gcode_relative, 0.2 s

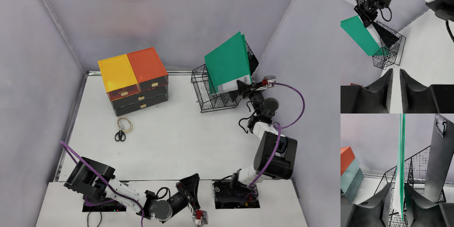R 437 -344 287, 93 29 24, 33 -93 -17, 22. L 10 -101 208, 53 -85 2, -44 -30 -85, 10. Camera -162 9 970, 53 -1 -85, -2 -100 0

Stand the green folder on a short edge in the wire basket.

T1 G91 G1 X0.3 Y0.0 Z-0.6 A0.2 B0.1 C-0.2 S20.6
T2 G91 G1 X0.0 Y0.0 Z0.0 A0.0 B0.0 C0.0 S10.3
